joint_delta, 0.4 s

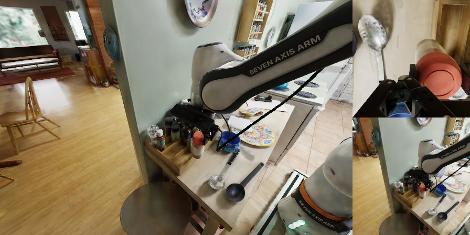R joints -9 -23 34 -148 14 129 93, 375 169 186, 0 -3 -100, 98 19 -1, 57. Camera 108 482 568, 66 -49 -57, -59 -81 0

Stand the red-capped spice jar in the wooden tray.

R469630529596439527563460
